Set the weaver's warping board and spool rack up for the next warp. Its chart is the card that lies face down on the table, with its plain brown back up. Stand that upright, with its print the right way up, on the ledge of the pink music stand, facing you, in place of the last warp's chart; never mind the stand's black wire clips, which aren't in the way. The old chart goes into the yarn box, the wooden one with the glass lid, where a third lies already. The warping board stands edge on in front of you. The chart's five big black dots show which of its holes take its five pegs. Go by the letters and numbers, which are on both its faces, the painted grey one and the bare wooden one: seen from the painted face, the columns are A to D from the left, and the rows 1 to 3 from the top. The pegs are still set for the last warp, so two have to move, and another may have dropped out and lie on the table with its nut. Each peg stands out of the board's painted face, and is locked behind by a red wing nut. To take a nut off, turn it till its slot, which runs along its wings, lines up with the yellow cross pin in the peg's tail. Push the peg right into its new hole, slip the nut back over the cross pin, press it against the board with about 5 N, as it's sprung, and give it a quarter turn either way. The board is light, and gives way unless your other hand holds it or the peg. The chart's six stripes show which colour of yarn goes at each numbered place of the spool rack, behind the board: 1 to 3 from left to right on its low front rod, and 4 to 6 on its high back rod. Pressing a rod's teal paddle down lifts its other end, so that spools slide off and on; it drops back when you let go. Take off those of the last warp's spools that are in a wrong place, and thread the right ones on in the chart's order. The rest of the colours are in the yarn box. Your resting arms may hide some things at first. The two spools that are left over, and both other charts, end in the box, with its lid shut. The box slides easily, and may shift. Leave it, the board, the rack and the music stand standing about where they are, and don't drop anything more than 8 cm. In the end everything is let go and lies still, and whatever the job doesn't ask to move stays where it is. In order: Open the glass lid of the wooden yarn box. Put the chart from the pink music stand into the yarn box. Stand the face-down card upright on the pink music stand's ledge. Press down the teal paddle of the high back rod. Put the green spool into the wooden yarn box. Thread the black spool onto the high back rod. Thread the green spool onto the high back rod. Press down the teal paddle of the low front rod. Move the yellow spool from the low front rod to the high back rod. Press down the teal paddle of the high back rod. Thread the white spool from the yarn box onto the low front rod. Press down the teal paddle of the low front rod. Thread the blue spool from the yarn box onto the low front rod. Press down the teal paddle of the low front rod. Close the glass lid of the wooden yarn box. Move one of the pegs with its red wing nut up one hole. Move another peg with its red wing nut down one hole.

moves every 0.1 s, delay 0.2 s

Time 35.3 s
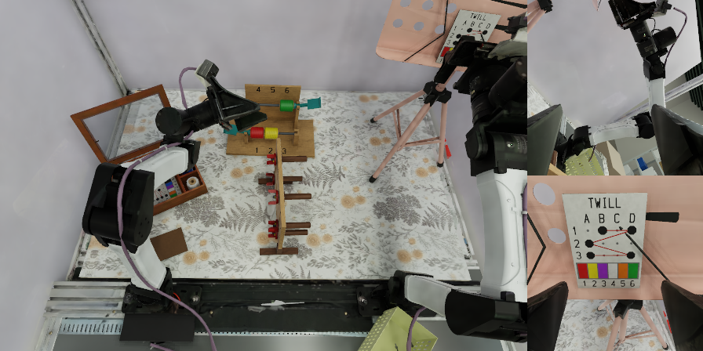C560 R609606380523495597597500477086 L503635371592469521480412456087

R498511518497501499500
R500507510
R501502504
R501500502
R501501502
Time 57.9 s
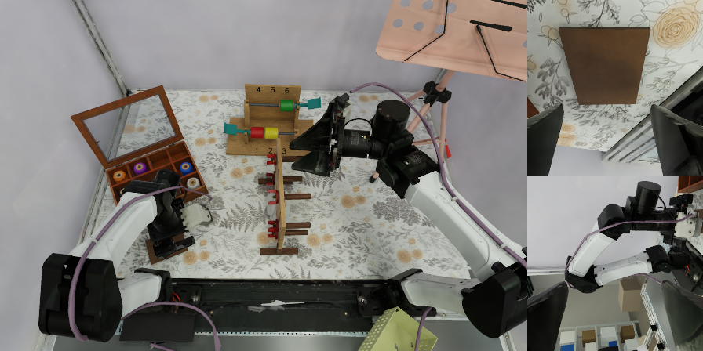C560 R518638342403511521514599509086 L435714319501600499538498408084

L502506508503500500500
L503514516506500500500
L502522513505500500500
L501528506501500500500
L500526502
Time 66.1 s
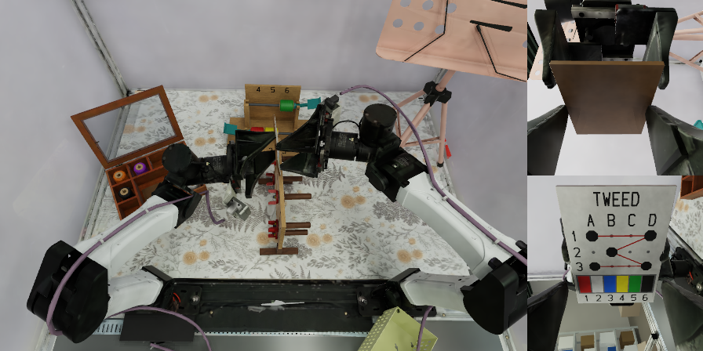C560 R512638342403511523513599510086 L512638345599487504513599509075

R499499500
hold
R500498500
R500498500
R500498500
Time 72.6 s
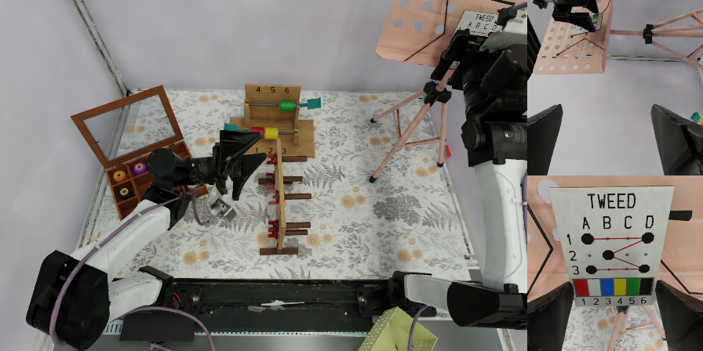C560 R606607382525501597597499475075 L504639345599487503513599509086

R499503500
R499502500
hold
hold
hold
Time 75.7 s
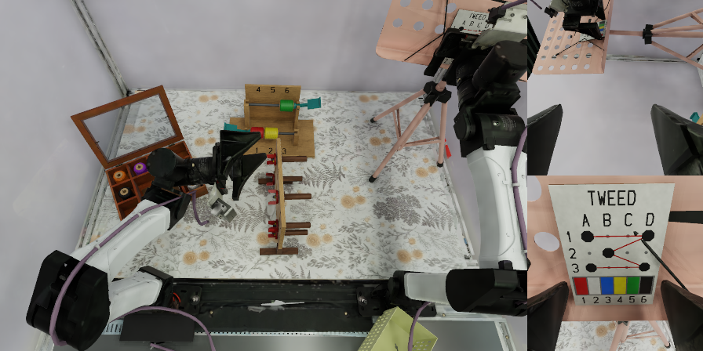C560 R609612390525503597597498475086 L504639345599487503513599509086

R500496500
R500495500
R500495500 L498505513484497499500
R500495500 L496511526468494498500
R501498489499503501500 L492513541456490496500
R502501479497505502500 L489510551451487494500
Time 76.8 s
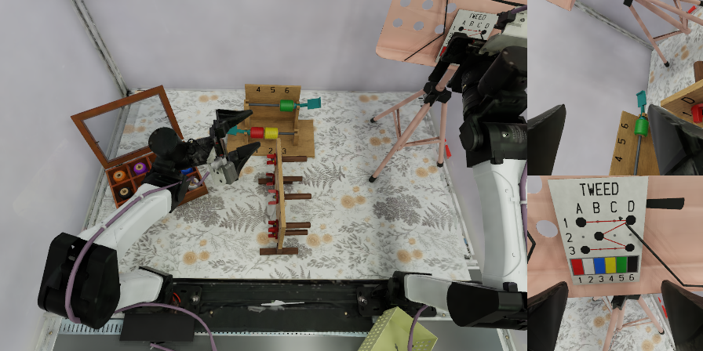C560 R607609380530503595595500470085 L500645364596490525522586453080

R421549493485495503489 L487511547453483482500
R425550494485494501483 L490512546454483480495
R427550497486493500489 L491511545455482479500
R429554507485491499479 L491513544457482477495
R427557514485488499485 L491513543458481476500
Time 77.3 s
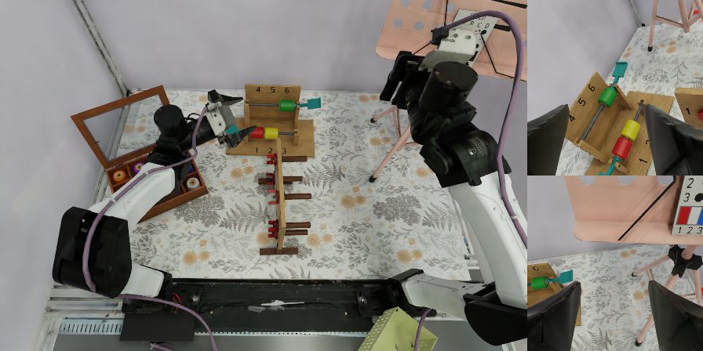C560 R575614374514512598599502485059 L496651382588495548545543422073

R431564525484488499476 L490513543459480475495
R435565532484488499485 L490511543461479474500
R440568536483488499476 L489510542463478473495
R442566537484487500485 L489511542464476472500
R449564539484486499477 L489512542465475470495
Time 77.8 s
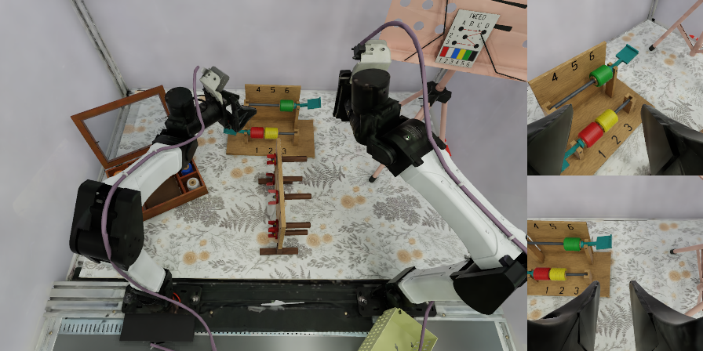C560 R550635381500530595600498501025 L493658399574505567567487427067

R457563540485486498486 L489511543467474470500
R471560547486486498493 L490511543469473468500
R485559553486487498500 L491510543471471468500
R503555562488490498500 L493510543475471468500
R513552565490492499500 L496509542478472469500
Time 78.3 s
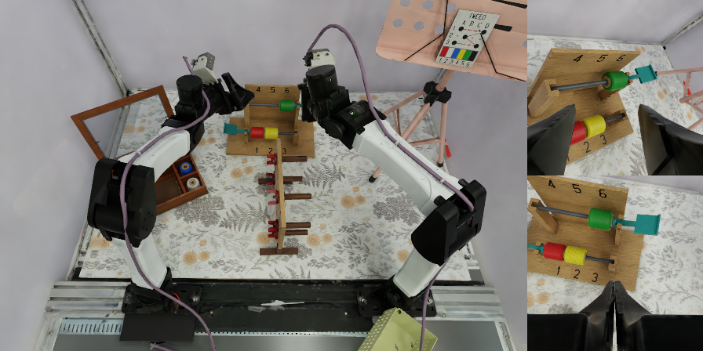C560 R534660397486550586598497517000 L490667414555518582572439466062

R521550559491494499500 L501507537483476474500
R526548552492495499500 L505505532487480478500
R521538537494497499500 L506499523493486484500
R514528525496497499500 L510494515498491489500
R504518511497498499500 L511490507501496493500
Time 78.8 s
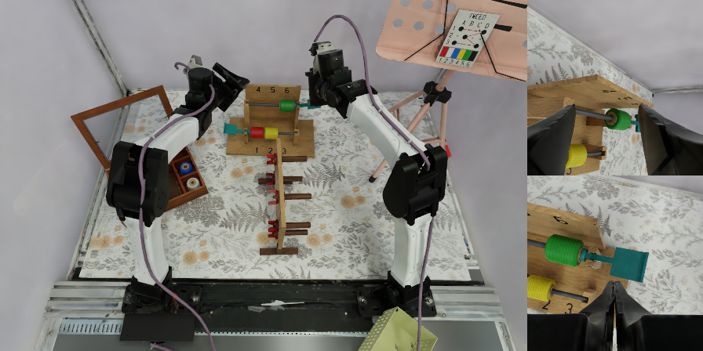C560 R543677422484559579598500520000 L487675429533530589554416508062

R498510505 L511486504504499496500
R497508502 L511485502505501498500
R498510501 L511485502505501499500
R497516505500499499500 L511485502505501499500
R496519509503499500500 L510485502505501499500
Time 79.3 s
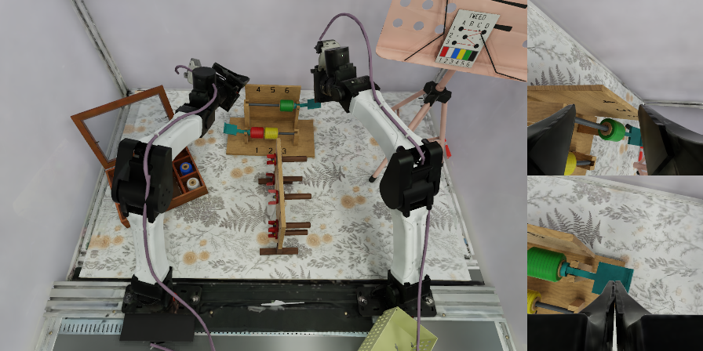C560 R546679427483559579598500521000 L487676431530532590548413515062

R496527508 L509488501505502499500
R497534506 L506491501504501500500
R498538503500500500500 L502493502503501500500
R498535502500500500500 L500495502
R498530501499500499500 L500497501
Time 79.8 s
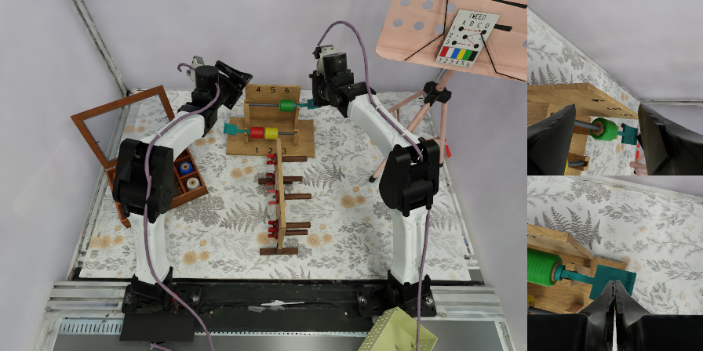C560 R546686427482559579598500522000 L489674432531529591547413512062

R500535497497500499500
R501533495495500498500
R501532495495500498500
R501528495495500498500 L500502500
R501527495495500498500 L500503500
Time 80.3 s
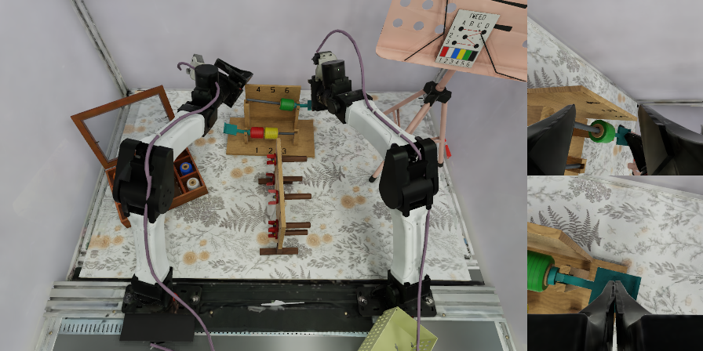C560 R545690428482557580598500522000 L490672432531527591547412510062

R501528495495500498500 L500503500
R501527495495500498500 L499502500
R501526495495500498500
R501522495495500498500
R501517495496500498500
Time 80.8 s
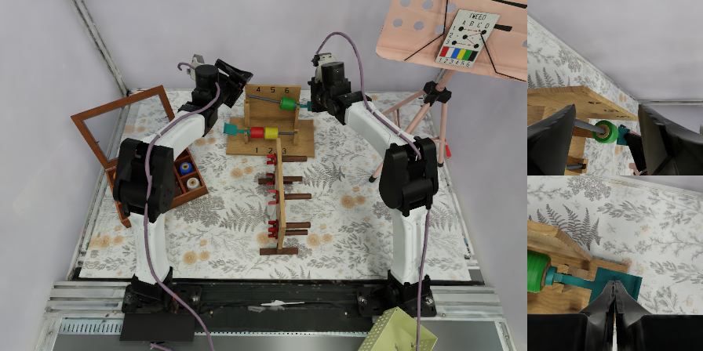C560 R546692428482557580598500522000 L490673432531527591547412510062

R501512495496500498500
R501509495496500499500
R500509495497500499500
R500509493496500500500 L506500501502498499500
R500510492496500500500 L511501503503496498500
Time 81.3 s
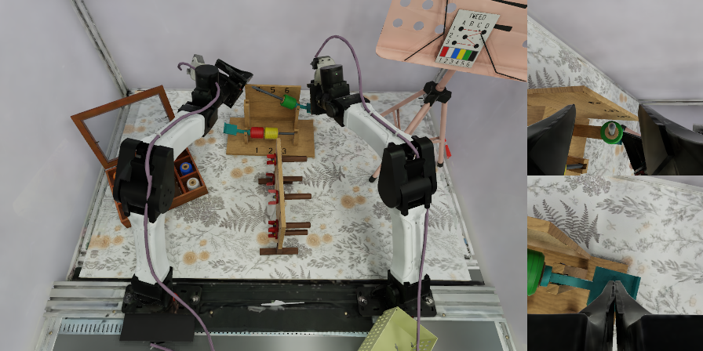C560 R545694428482558579598500522000 L490673432531527591547413510062

R501510492496500500500 L519506502503496498500
R501510492496500499500 L527512500502497497500
R501510492496500499500 L530517499500497497500
R501510492496500499500 L529518499500497497500
R501510492496500499500 L527518500500497497500
R501510492495500499500 L526516501500496497500
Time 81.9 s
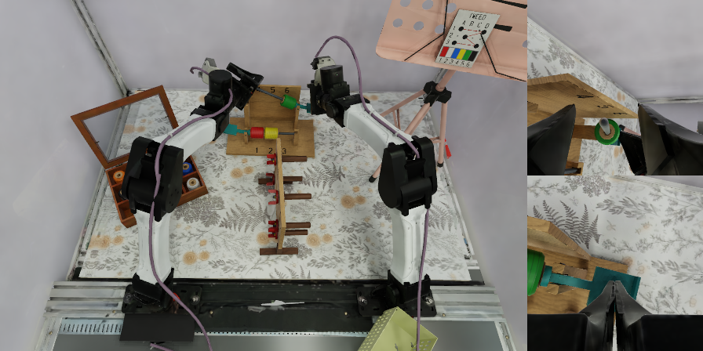C560 R546694428482558580598500522000 L499676432532525592548412507062

R501510492495500499500 L526514501500496497500
R501510492495500499500 L528511500501497497500
R501510492495500499500 L527508500501497497500
R501510492495500499500 L525507501501497497500
R501510492495500499500 L521506502501497497500
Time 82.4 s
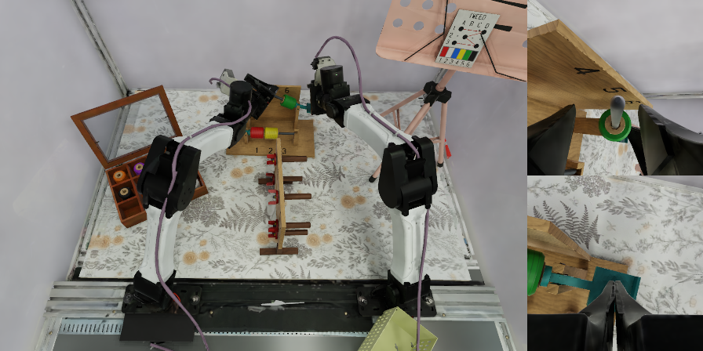C560 R546694428482557580598500522000 L510684430532527591548413509062

R501510492495500499500 L517505502500497497500
R501510492495500499500 L515503501500498497500
R501510492495500499500 L515501500500499497500
R501510492495500499500 L511500500501499497500
R501511492495500499500 L506499501500498498500
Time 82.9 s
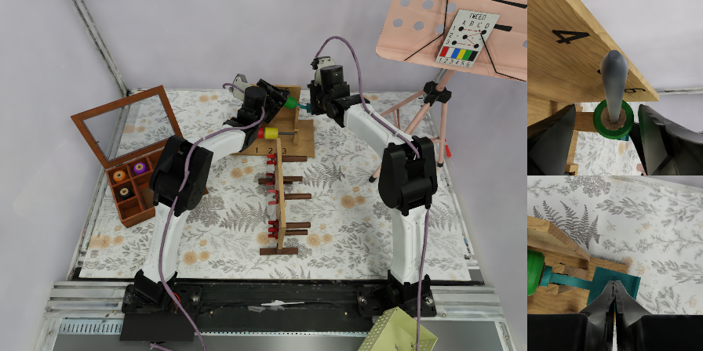C560 R546694428482557580598500522000 L519688430533527591548413508062

R501510492495500499500 L502499501500497498500
R501511492495500499500 L500497502500497498500
R501510492495500499500 L500498502500497498500
R501510492495500499500 L500498501500498498500
R501510492495500499500 L500498501500498498500
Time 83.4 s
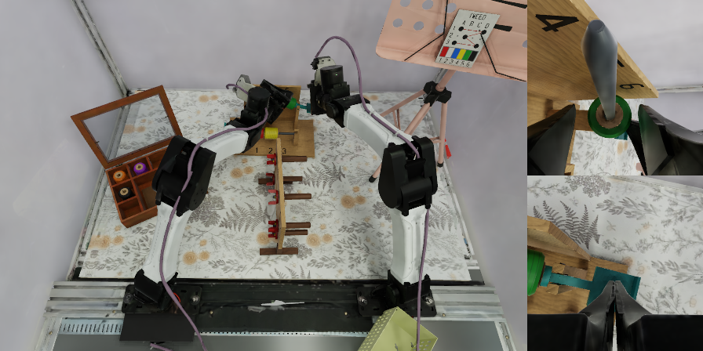C560 R546694428482557580598500522000 L521689430533527590548413508062

R501510492495500499500
R501510492495500499500
R501510492495500499500
R501510492495500499500
R501510492495500499500
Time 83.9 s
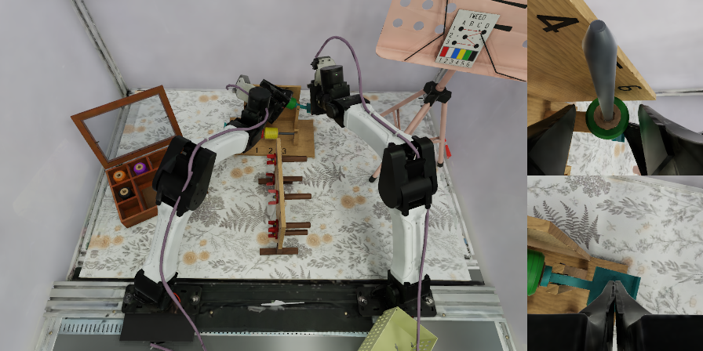C560 R546694428482557580598500522000 L521688430532526591547412509062

R501510492495500499500
R501510492495500499500 L500500500500500500460
R501510492495500499500 L500501500500500500460
R501511492495500499500 L500500500500500500471
R501510492495500499500 L500500500500500500484
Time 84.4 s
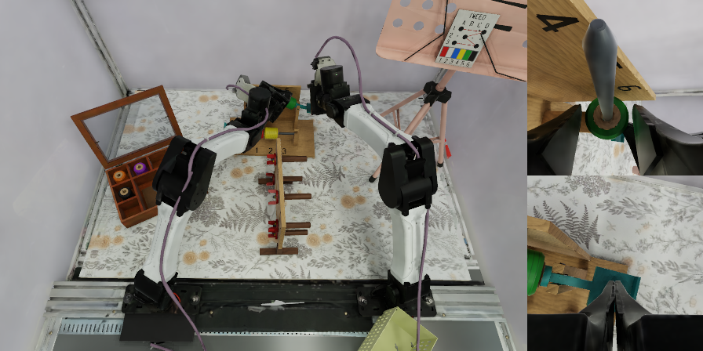C560 R546694428482557580598500522000 L521688430532526591547412509044

R501510492495500499500 L500500500500500500484
R501510492495500499500 L500500500500500500484
R501510492495500499500 L495498498500502501490
R501510492495500499500 L489496497499504502490
R501510492495500499500 L480492497499504502490
R501510492495500499500 L473487495499504502490
R501510492495500499500 L464483495499503502490
R501510492495500499500 L457479495499502503490
R501510492495500499500 L454478495498501504490
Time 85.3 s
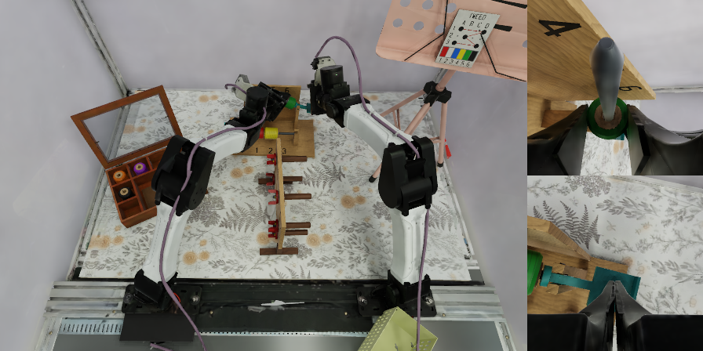C560 R546694428482557580598500522000 L520688430535526590546411508038

R501510492495500499500 L455479494498501504490
R501510492495500499500 L455480494498501504490
R501510492495500499500 L454480494499501504490
R501510492495500499500 L454480494499501504490
R501510492495500499500 L455480494499500504490
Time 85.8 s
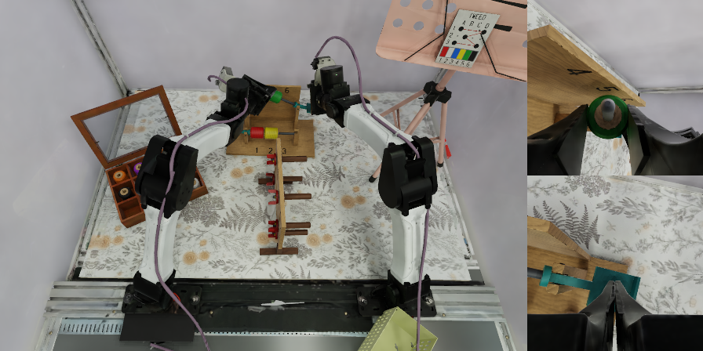C560 R546694428482557580598500522000 L508681430536527589546412508038

R501510492496500499500 L454480494499500503490
R501510492496500499500 L453480494499499503490
R502509493496500499500 L452480493499500504490
R502509494496500499500 L452481493500500506490
R502509493496500499500 L449486489500503511490
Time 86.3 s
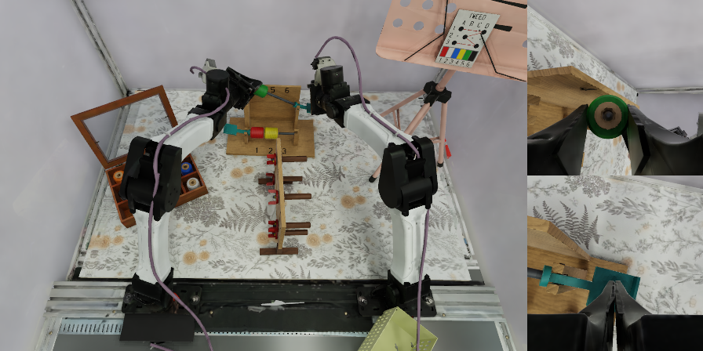C560 R546694428482557580598500522000 L497675431537527589546412508038

R501509493496500499500 L447491485501505516490
R501509493496500499500 L432500475500507522490
R501509494496500499500 L420509465498508527490
R502509494496500499500 L418512453497510528490
R502509494496500499500 L421508446498512528490
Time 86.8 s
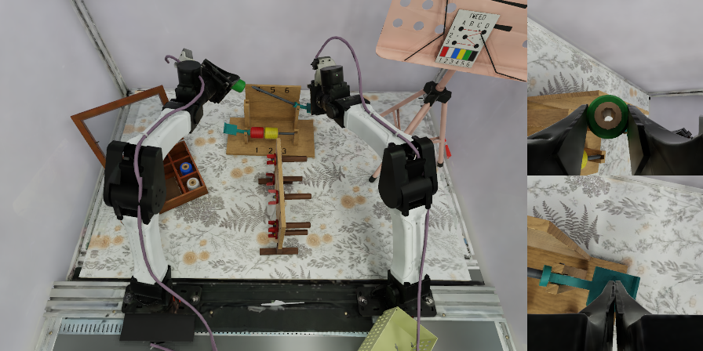C560 R546694428482557580598500522000 L478672430535530589557418506038

R502508494496500499500 L429507439499515527490
R501508493496500499500 L434509434499517526490
R501509493496500499500 L439512428500518525490
R501509493496500499500 L443514425500519524490
R502509494496500499500 L449516421501520523490
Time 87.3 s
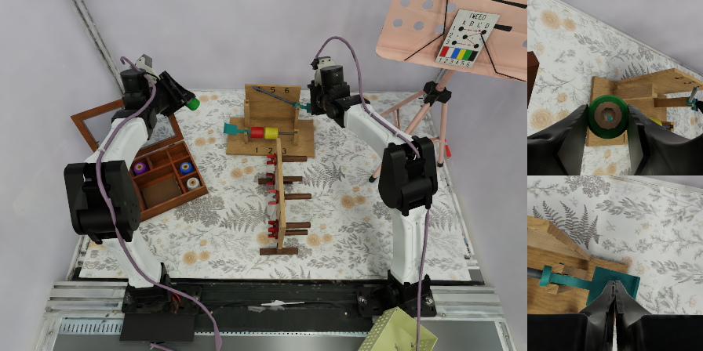C560 R546694428482557580598500522000 L445674415530541586579439502038

R502508494496500499500 L455515420503521523490
R502509494496500499500 L462519417505522522490
R501508493496500499500 L468521415507523522490
R501508493496500499500 L475523415510524522490
R501508493496500499500 L481524415513525522490
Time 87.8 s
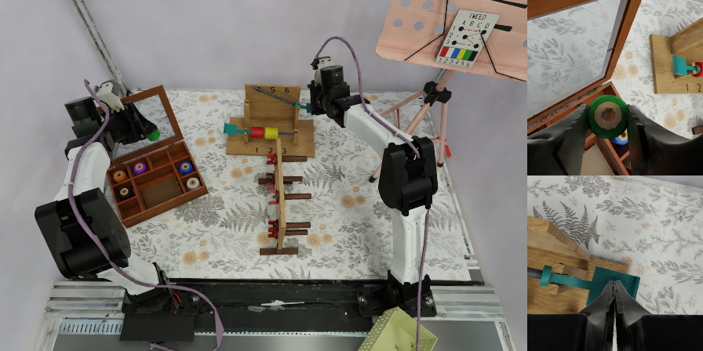C560 R546694428482557580598500522000 L421679390529547583592463489038

R502509494496500499500 L488524417516522522490
R502509494496500499500 L493525419518519521490
R502508494496500499500 L496526429517512518490
R501509493496500499500 L497526439515506514490
R501509493496500499500 L509529459509505505490
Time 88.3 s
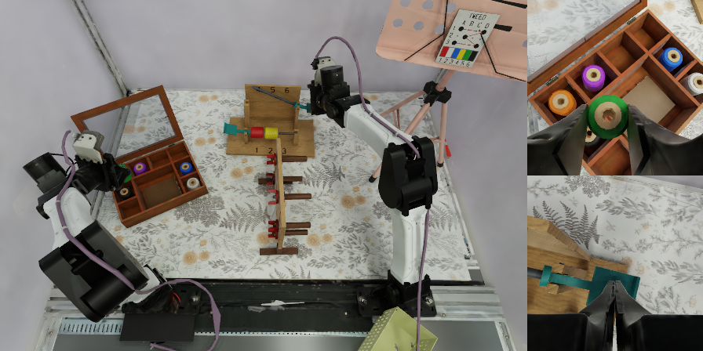C560 R546694428482557580598500522000 L406688361527544586596494473038

R501508493496500499500 L519530474504505497490
R502508494496500499500 L523521488502507495490
R502509494496500499500 L520512493502506494490
R502509494496500499500 L517506496503505495490
R501508493496500499500 L517505496502505494490
